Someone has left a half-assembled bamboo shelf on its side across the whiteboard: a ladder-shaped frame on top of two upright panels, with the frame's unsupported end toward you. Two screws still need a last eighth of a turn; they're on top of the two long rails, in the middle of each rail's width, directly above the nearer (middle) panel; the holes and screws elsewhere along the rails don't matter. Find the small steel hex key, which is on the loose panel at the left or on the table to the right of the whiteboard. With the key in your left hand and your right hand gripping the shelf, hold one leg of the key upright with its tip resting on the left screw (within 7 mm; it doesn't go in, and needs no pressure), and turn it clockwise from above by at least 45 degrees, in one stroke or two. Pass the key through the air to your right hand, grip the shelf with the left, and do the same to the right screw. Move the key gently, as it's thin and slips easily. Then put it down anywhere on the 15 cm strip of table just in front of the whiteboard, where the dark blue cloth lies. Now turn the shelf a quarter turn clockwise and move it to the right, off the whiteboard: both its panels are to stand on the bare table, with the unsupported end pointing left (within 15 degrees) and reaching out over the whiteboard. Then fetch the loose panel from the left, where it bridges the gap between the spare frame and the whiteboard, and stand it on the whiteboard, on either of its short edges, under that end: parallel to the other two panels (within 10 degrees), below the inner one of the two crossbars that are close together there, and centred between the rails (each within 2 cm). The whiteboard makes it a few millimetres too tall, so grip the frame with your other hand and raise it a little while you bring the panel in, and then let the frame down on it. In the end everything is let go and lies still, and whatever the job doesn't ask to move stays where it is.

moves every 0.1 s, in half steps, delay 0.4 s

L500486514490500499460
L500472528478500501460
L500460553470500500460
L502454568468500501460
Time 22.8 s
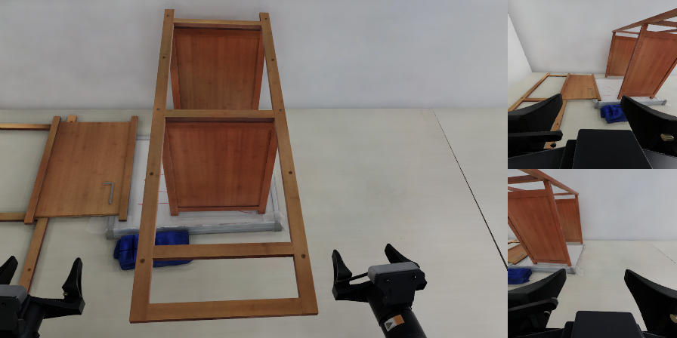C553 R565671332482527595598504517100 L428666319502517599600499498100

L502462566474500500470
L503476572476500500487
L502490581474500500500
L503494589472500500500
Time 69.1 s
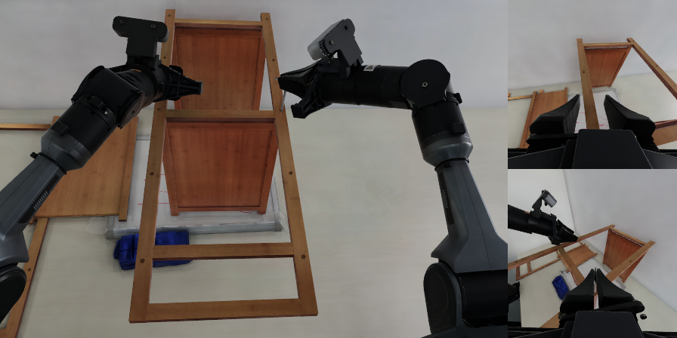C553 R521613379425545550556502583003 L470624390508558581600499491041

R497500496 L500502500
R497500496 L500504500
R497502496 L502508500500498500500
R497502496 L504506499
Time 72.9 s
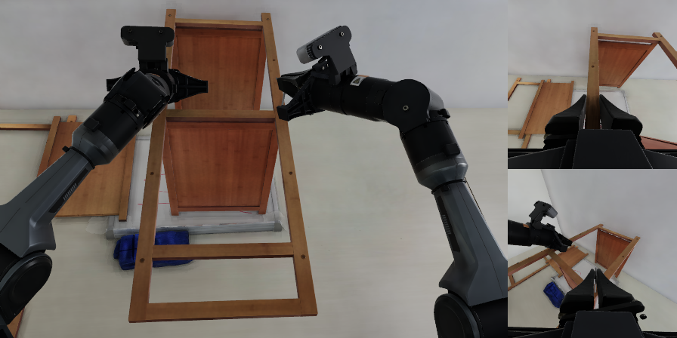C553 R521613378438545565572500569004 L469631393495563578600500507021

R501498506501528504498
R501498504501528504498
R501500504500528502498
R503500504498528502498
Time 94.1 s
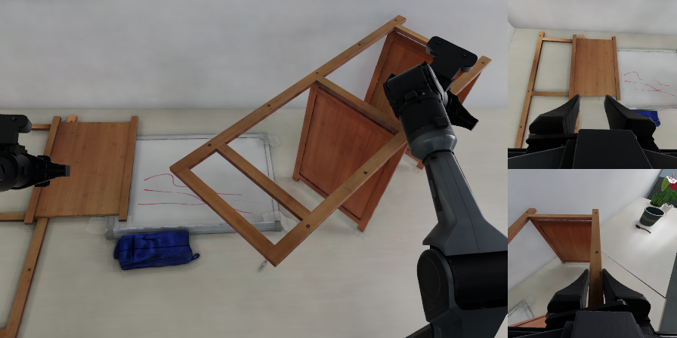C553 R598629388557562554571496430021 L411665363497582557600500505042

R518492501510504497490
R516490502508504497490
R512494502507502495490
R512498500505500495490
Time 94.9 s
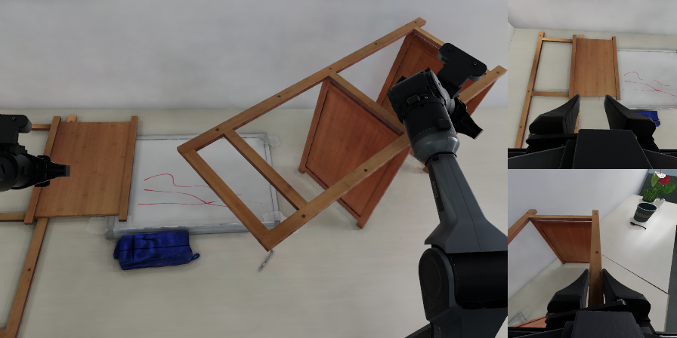C553 R603632387560561552565500424021 L411665363497582557600500505042

R508502501
R508502501
R508502501
R508502501
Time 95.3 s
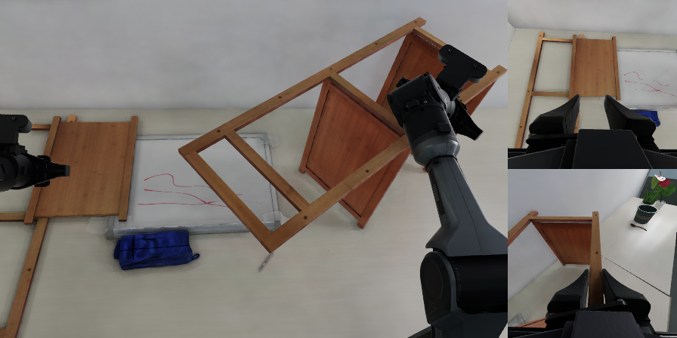C553 R603632387561559553566500425021 L411665363497582557600500505042

R506502499
R504502499
hold
hold
hold
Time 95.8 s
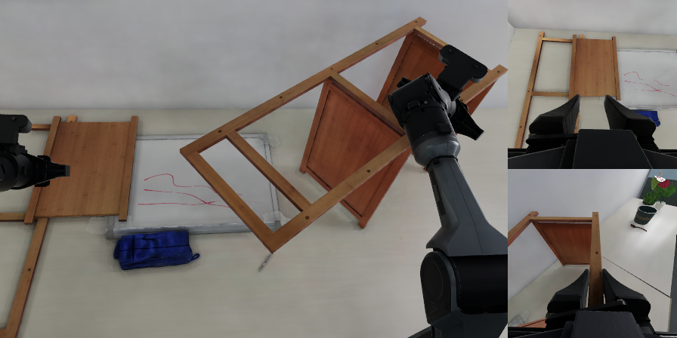C553 R604632387561558554566500425021 L411665363497582557600500505042

hold
R502502498500502500520
R502502498500502500520
R500502498500502500516
R496500501495496497500
R494500501495496497500
R494500501495496497500
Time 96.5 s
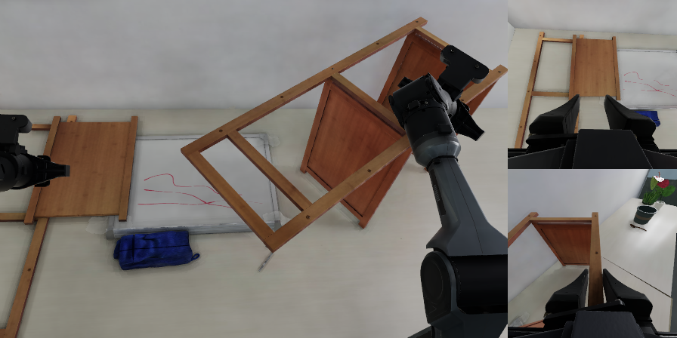C553 R604632387561558553565502424031 L411665363497582557600500505042

R494500501
R496496501
R498492500
R494478499502498498500
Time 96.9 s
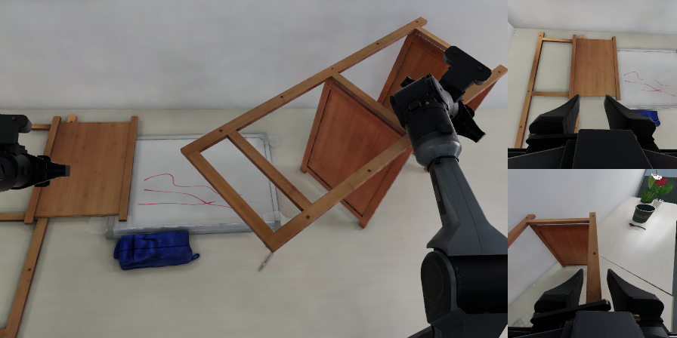C553 R605632387562558553564503423040 L411665363497582557600500505042

R492466499505498495500
R484456500505492495500
R478450501505486495500
R468454505504474497500
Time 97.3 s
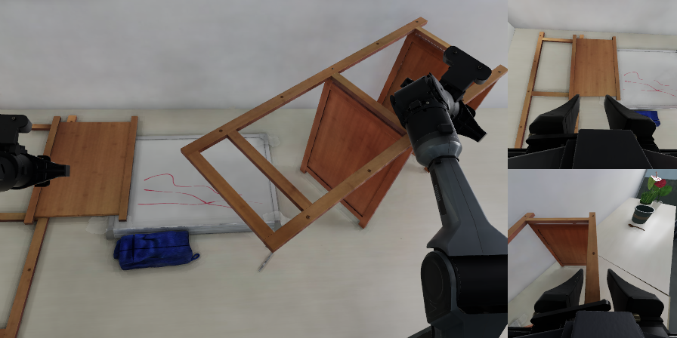C553 R605631386562558552564501423040 L411665363497582557600500505042

R459462508504466501500
R448472516503456506500
R443476523503450506500
R441480523501448506500
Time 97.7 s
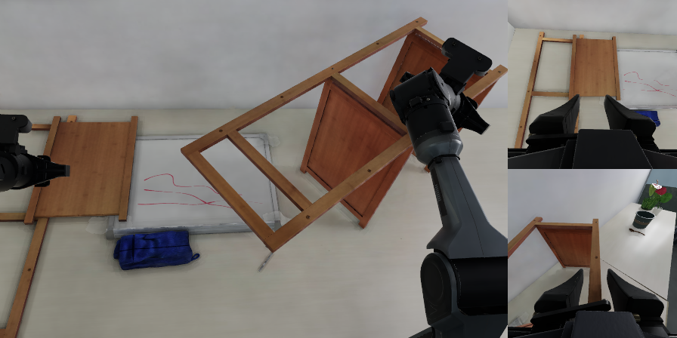C553 R603627387562556555568498426040 L411665363497582557600500505042

R443480523501448506500
R443480523503450506500
R441476523505450505500
R440474521507450505500
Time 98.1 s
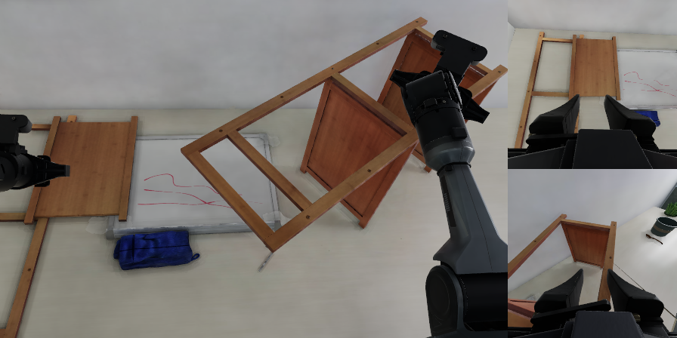C553 R596623389546558567583498444040 L411665363497582557600500505042

R440472521509448505500
R438474521510448502500
R438474521510450502500
R438478521511450504500
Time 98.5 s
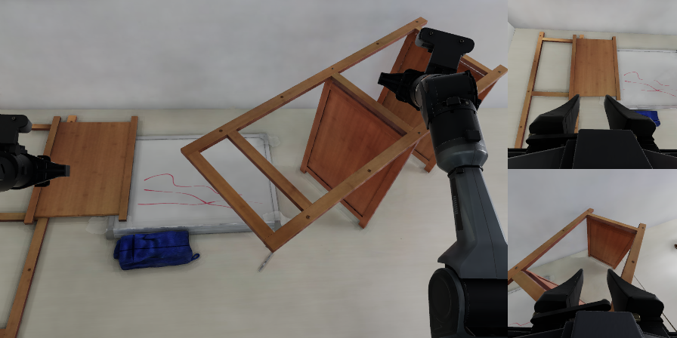C553 R587624392525561575595499469040 L411665363497582557600500505042

R440482521511450504500
R439490523511450504500
R441494523511452504500
R440496521511452506500
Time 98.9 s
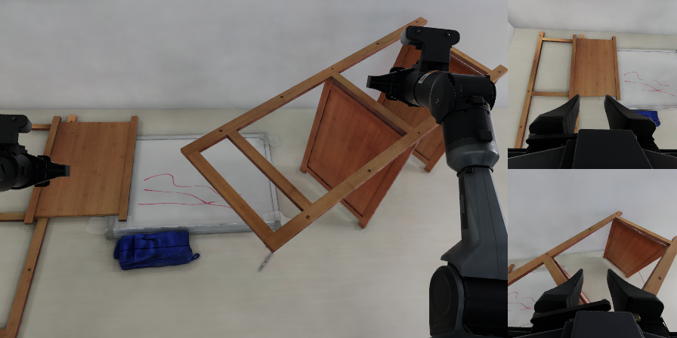C553 R578623395502561579600500498040 L411665363497582557600500505042

R444496518511452506500
R462492514509468507500
R465492511509470507500
R467490511509474507500
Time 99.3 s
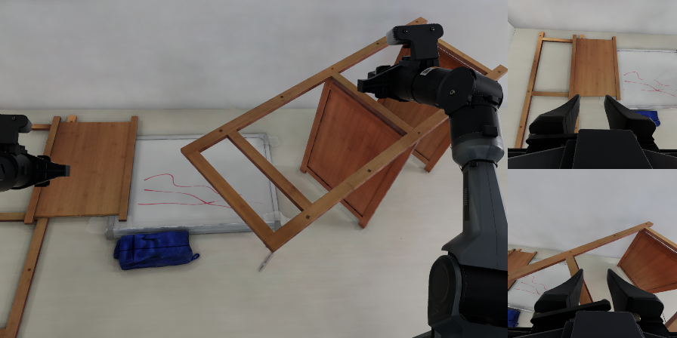C553 R569623398479558579597500526040 L411665363497582557600500505042

R467492511509472505500
R475492510507480505500
R481490507505484507500
R483490507505484507500
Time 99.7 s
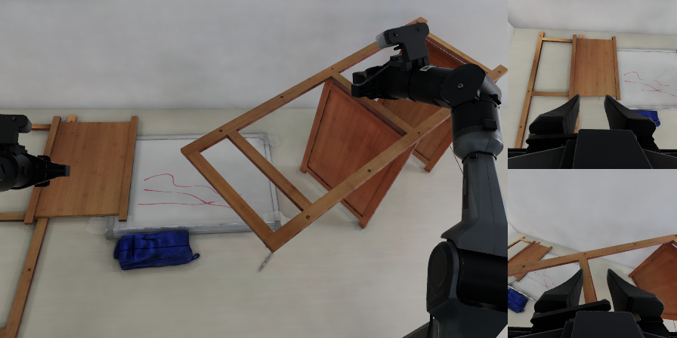C553 R562624399462555575589500545040 L411665363497582557600500505042

R481490507505482507500
R481492507507482507500
R479492507507482507500
R485490506505488505500
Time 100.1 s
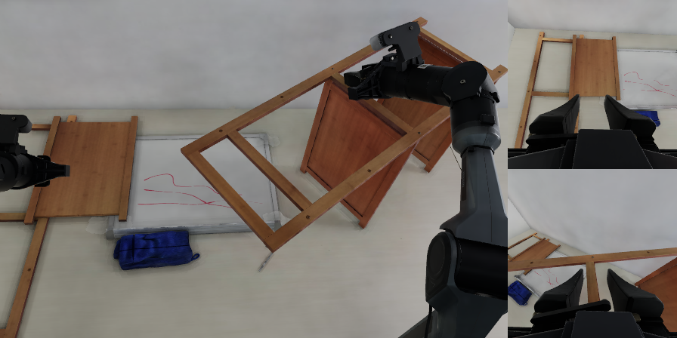C553 R558624400453553570583500556040 L411665363497582557600500505042

R490488503503492506500
R496486503503498506500
R496486503503500506500
R499486504503500506500
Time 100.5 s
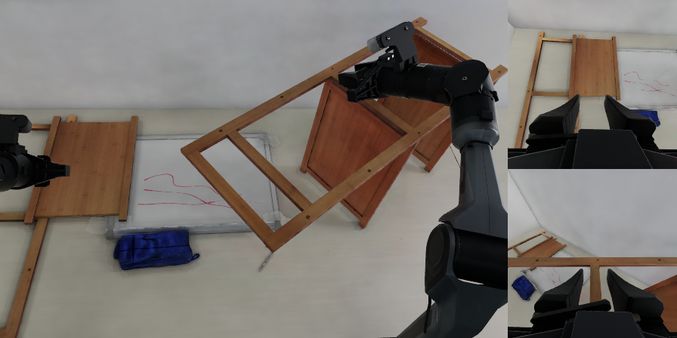C553 R555625401445551566577499564040 L411665363497582557600500505042

R499486504503500508500
R499490504503500506500
R498494502
hold
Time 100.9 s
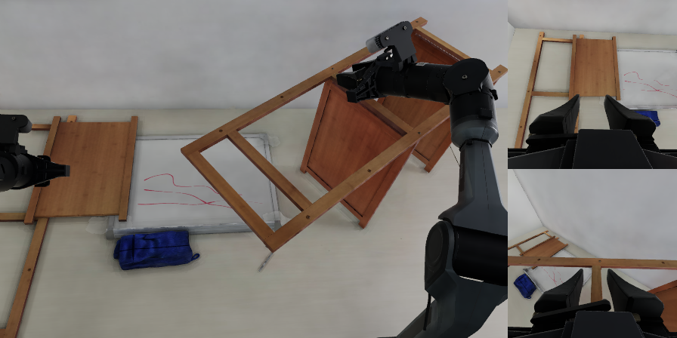C553 R555625401444551565575499566040 L411665363497582557600500505042

hold
hold
R502512502493502495500
R505522503488502490500
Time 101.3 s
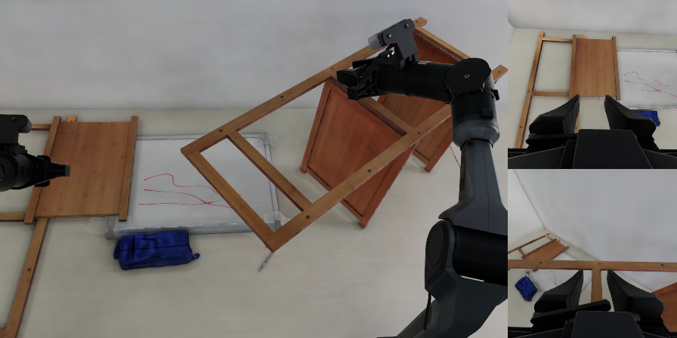C553 R554624401442549566575500566040 L411665363497582557600500505042

R502522502489502492500
R502526500489502492500
R495526497491500493500
R495526497493498493500
R495520497495498495500
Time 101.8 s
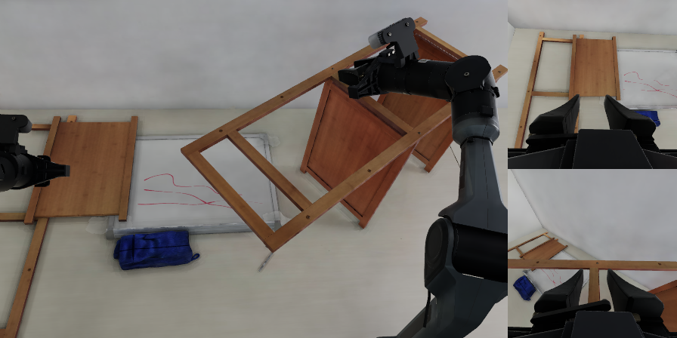C553 R556625402444551565576500565040 L411665363497582557600500505042

R495522497
R493526497
R493530497
R493524497
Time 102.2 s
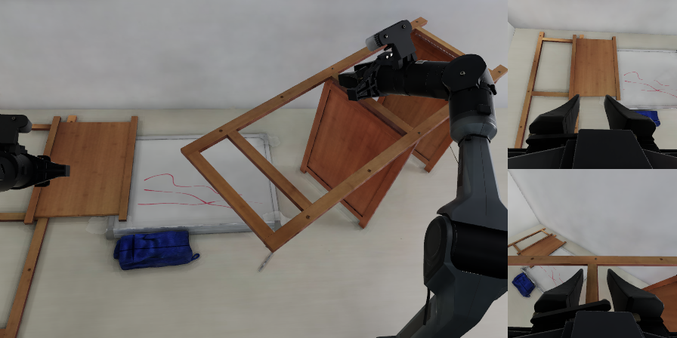C553 R556627403446555564577500564040 L411665363497582557600500505042

R496514499
R494506499
R493504497
R493504497
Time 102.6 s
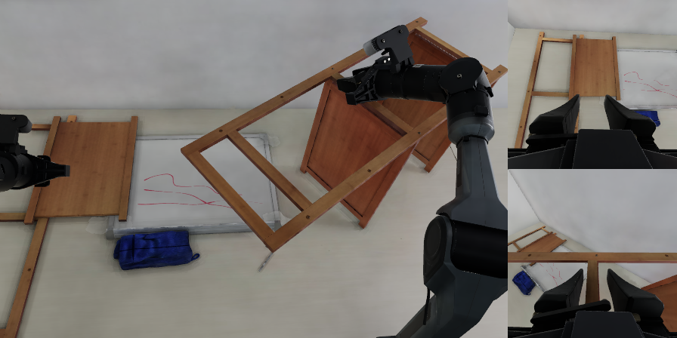C553 R556630402446556563576501565040 L411665363497582557600500505042

R493504497
R495500497
R498498498
R500496498
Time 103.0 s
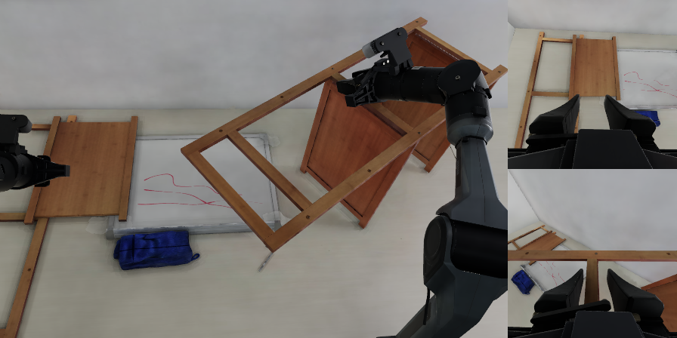C553 R556631403447557563576500565040 L411665363497582557600500505042

hold
hold
hold
hold
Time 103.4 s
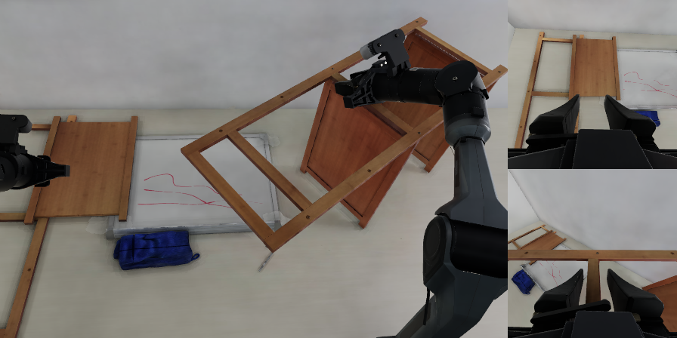C553 R556632402446557562576501565040 L411665363497582557600500505042

hold
hold
R500502500498500500460
R500500500500500500460
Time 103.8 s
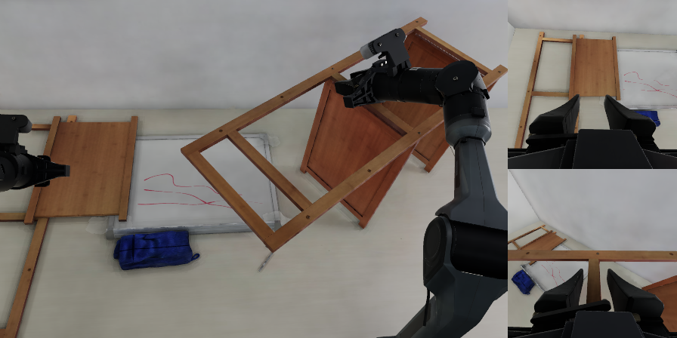C553 R556632402446557563576500565040 L411665363497582557600500505042

R500500500500500500476
R502500502500502500482
R502500502500502500482
R502500500500502500482
hold
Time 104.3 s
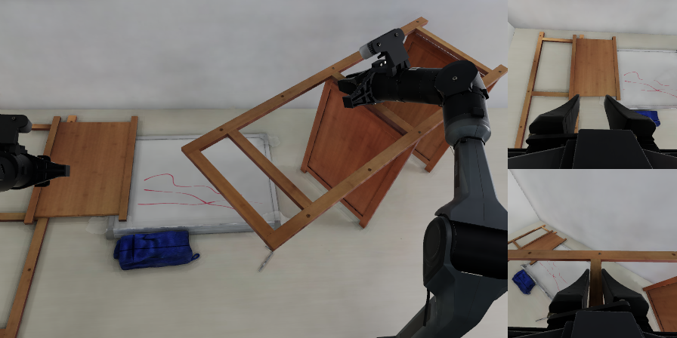C553 R555632402446557562576500565019 L411665363497582557600500505042

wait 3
R502484502
R502468502
R501460510500506500490
R500454516502510502490
R502454528504518501490 L497504505
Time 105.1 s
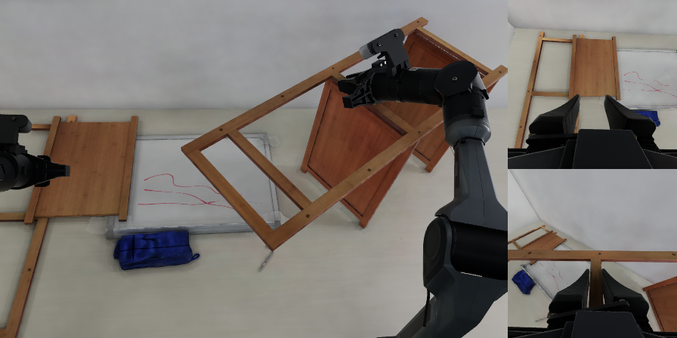C553 R555632402446557563576500565019 L411665363497582557600500505042

R502458538506524501490 L494508511498500500500
R503462548508530503490 L484520529494500499500
R508464555510534502490 L474528546490500498500
R510464553512532502490 L466534560488500498500
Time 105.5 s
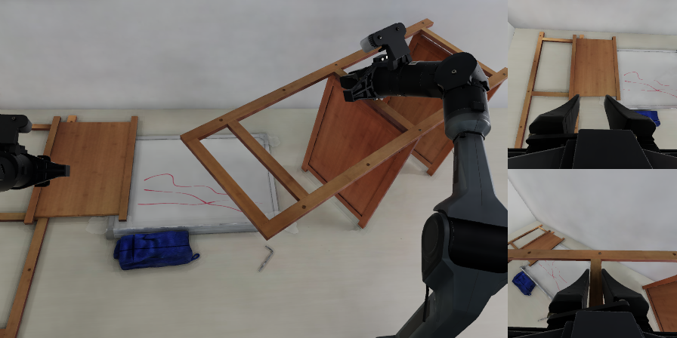C553 R556630404450560562579503561019 L411665363497582557600500505042

R512462551512532502490 L465540562487500496500
R508460541512526502490 L471536551487502496500
R508458539512526502490 L471536551487502496500
R508456539512526502490 L470536555487502496500
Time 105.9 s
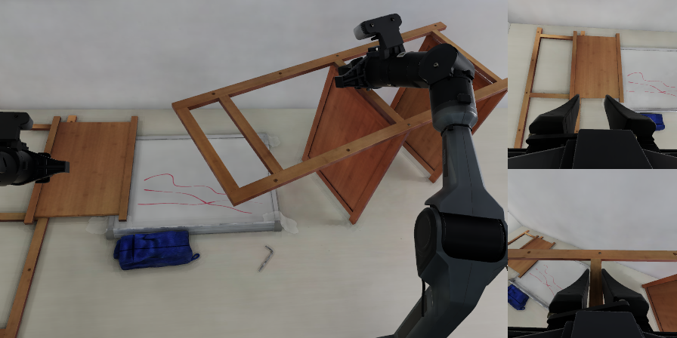C553 R556630410460561568587503549019 L408669368497585553600499506042

R507456535513524504490 L471532549487500496500
R509456535513524504490 L469536549487500494500
R509456535513526504490 L469538553485500494500
R507456533513524504490 L471534547487502496500
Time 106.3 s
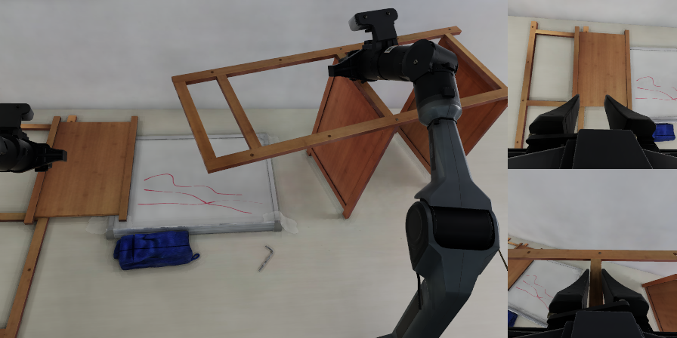C553 R558631417471562573593502536019 L402677378499588547600498506042

R504460530515522504490 L471536547487502496500
R506464527515520504490 L467538549487502496500
R503466522513516504490 L470534545488500498500
R501470518513512504490 L473534538488500498500
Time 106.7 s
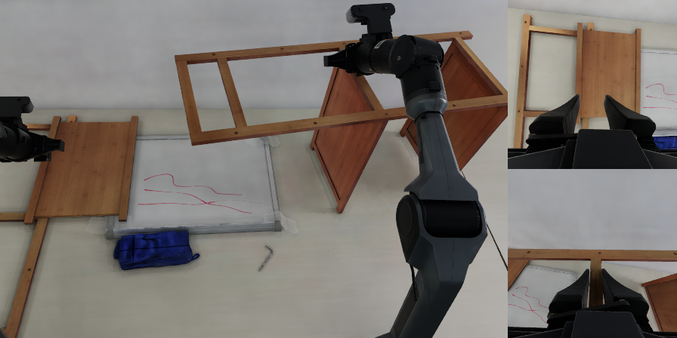C553 R559631422481562576597501523019 L396684387501592540600495507042

R498476514513506504490 L476530530490500499500
R496480513512504502490 L479526525492500499500
R496482511510504502490 L483520521492500499500
R495482509510502502490 L489510510
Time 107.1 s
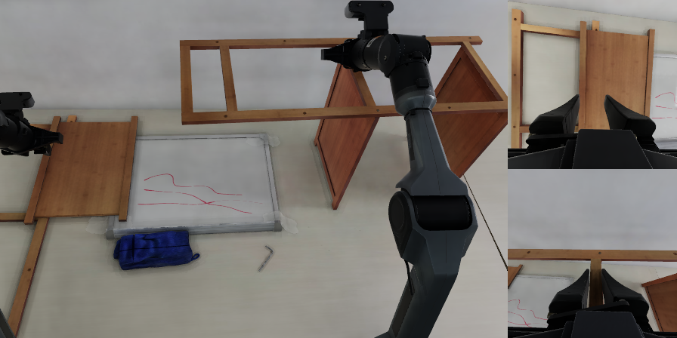C553 R561632426489562578599500513019 L391691396504594534600493507042

R495486507508500503490 L492508503
R495490507508500503490 L492510501
R495492507507500503490 L492512503
R495494505507500503490 L493512505
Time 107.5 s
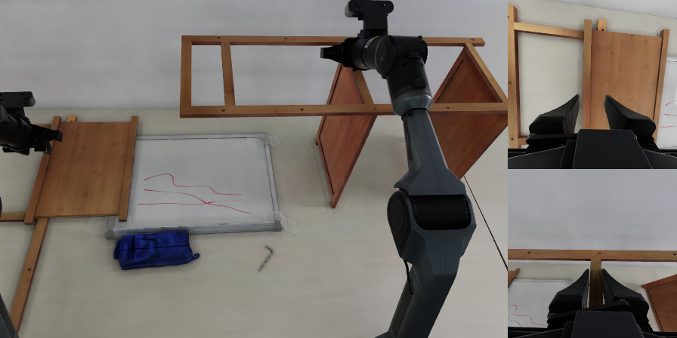C553 R561632427492560579599500510019 L388697400505595531599493507042

R495496505 L493510505
R495498505 L491506507
R495500505 L491504507
R495498505 L493498507
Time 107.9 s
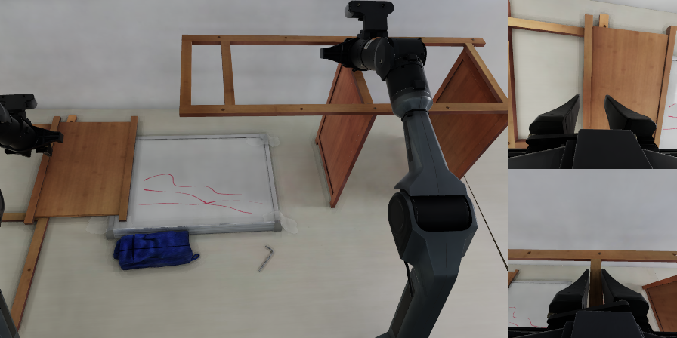C553 R561632427492559580599500510019 L388700401505596529599492507042

R495500505 L495494505
R495500505 L495492505
R495500505 L495490505
R495500505 L494490503
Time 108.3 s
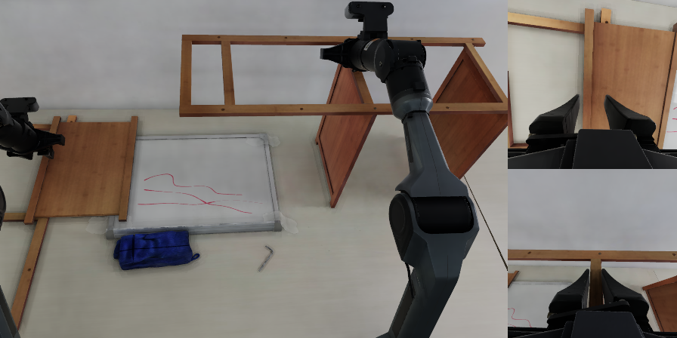C553 R561632427492558581599500510019 L388702401506596528599492508042

R494500503 L494490503
R496500503 L494492503
R496500503 L496494503
L498496500
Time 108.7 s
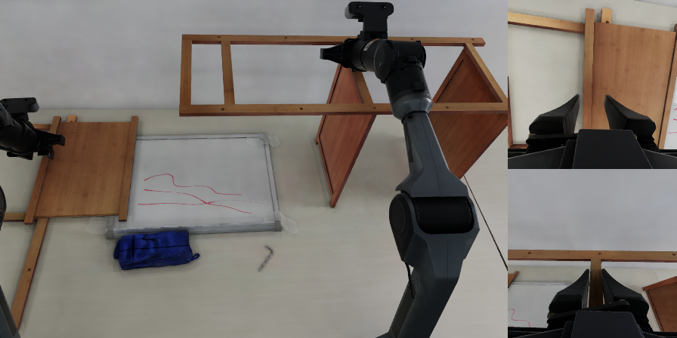C553 R561632427492557581599500510019 L388702401505596528599492508042

hold
hold
hold
hold
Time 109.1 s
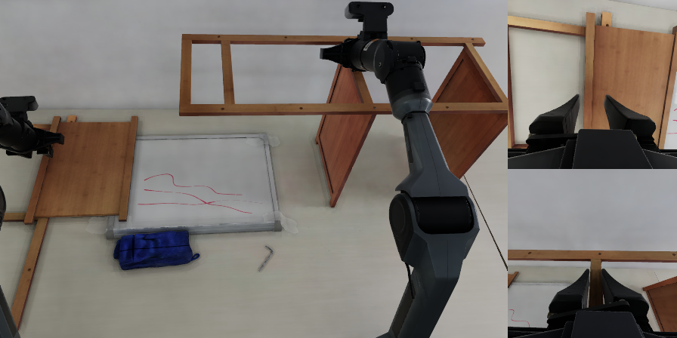C553 R561632427492557582599500510019 L387702402505596529599492508042

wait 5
L500504500
L500510498498500498500
L500514498
L499520496
L499524496
L501528496
L501530496
L501532496497498496500
L501530496
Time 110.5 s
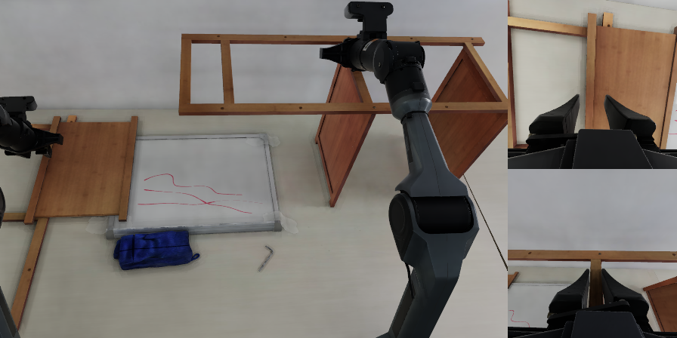C553 R561632428491557582599501510019 L387702402504596529599493508042

L503530495
L505530495
L506530497
L506528499
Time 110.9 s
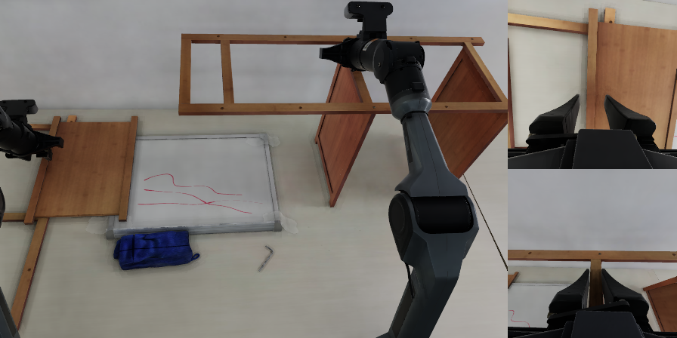C553 R561632428491557582599501510019 L386704402504596529600494507042

L506526499
L506526499
L506526499
L506526499
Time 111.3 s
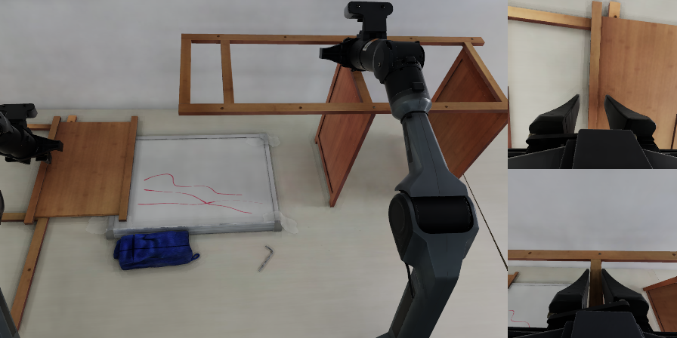C553 R561632428491557582599501510019 L385707401504596529599494508042

L506526497
L506526497
L506526497
L506526497
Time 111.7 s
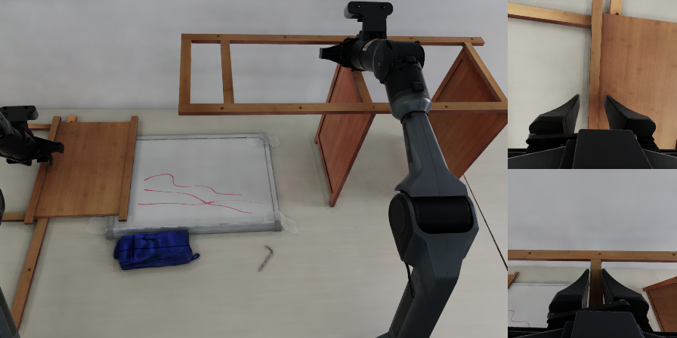C553 R561632428491557582599501510019 L385709401504596529599494508042

L506522497
L508520497
L508516497
L506516497
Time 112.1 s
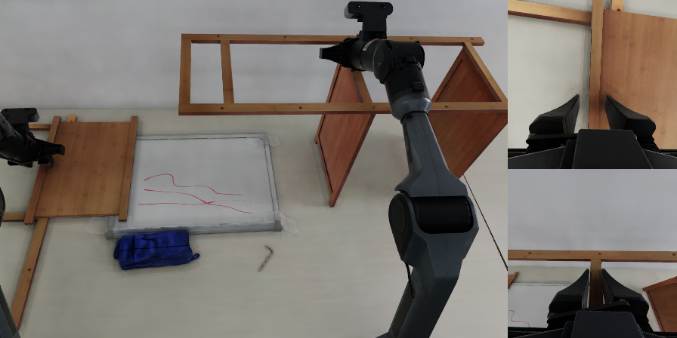C553 R561632428491557582599501510019 L385710401504596529599494508042

L506514499
L506514499
L506514499
L506512499
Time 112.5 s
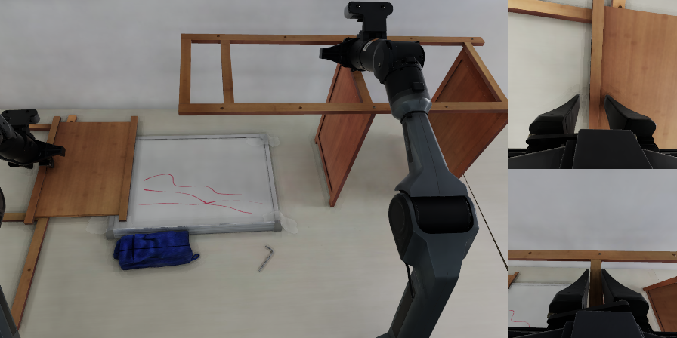C553 R561632428491557582599501510019 L385711401504596529599494508042

L504512499
L504510497
L500500500500500500500
hold
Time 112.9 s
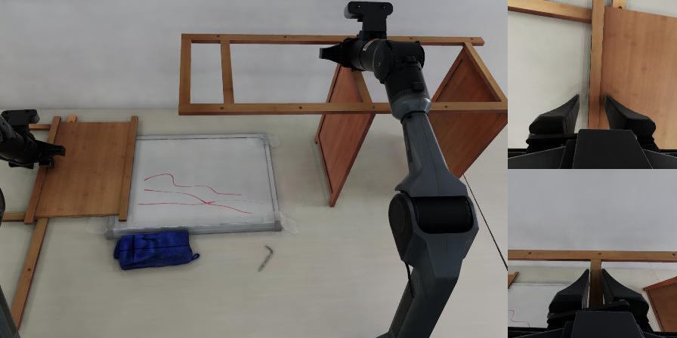C553 R561632428491557582599501510019 L385711401505595530599493509042

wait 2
L500500500500500500460
L500500500500500500460
L498502498500500500473
L497502496498500500484
L498502498498500502484
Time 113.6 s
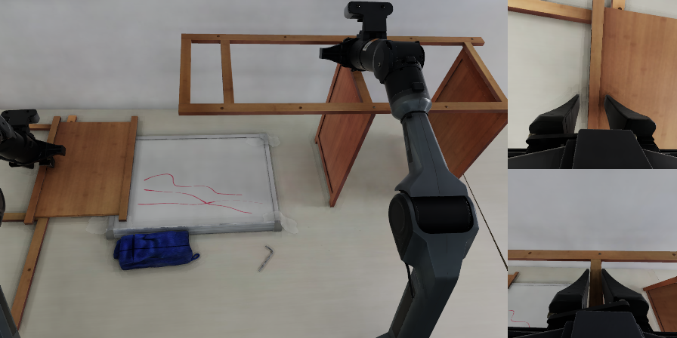C553 R561632428491557582599501510019 L386711401505595530599492509035

L498502498500500500484
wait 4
L500482498
L500462498
L504446497
L506428497
L523418493499492496490
L541410490499486492490
R502498500 L565410490500478488490
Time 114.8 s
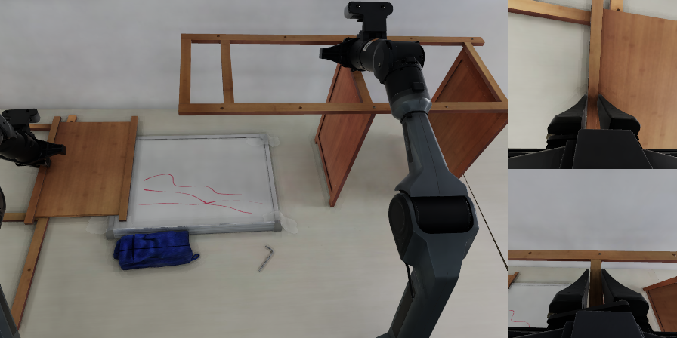C553 R561632428491557582599501510019 L386711401505595530599492509017

L581416488502474486490
L577428489502476488490
R504496499 L577432487500474486490
R506494501 L579432484500470484490
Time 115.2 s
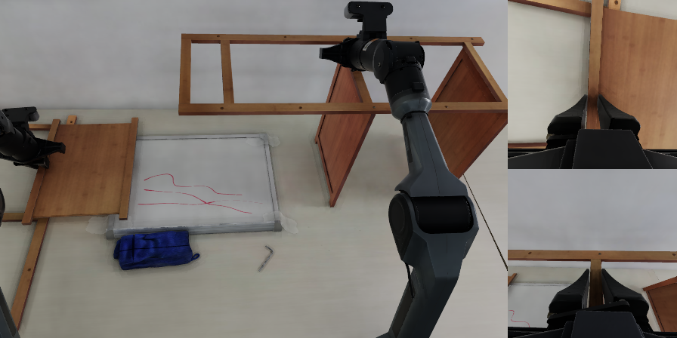C553 R561632428491557582599501510019 L389706398507597524599490512017

R508492501 L567434488502474486490
R512490500500500502490 L573434487504472483490
R514486498 L579432488503470481490
R512486498501500504490 L568436494504474483490
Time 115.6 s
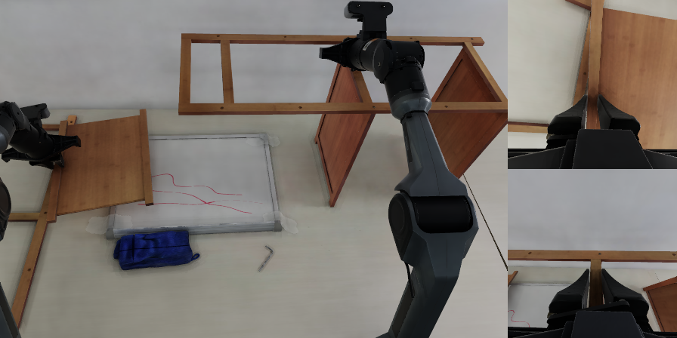C553 R561632428491557582599501510019 L399702395510597521596486523017

R516484500 L574434495503474481490
R518480499 L582432492503470477490
R516480500503500506490 L568436494503474481490
R518480501503502506490 L576434493503474479490
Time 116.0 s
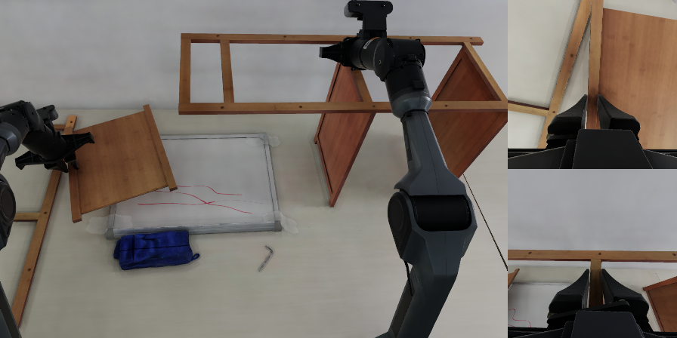C553 R560632428491558581599501511019 L411698390513598517590481540017

R518478501503502506490 L581432490503472477490
R516480502 L570438492503476481490
R516480500 L578436493503476479490
R518480499503500506490 L584434492501474478490
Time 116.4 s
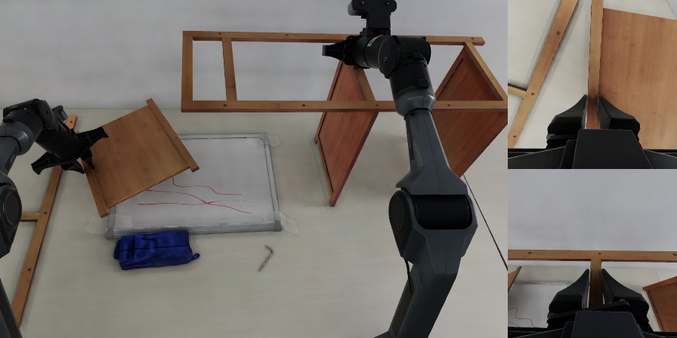C553 R562631428490558581599503511019 L421695388519597516582476552017

R518480499 L574436493503476479490
R514482500 L579434490501476478490
R510484499 L585434487500474476490
R508486499 L573438489501478478490
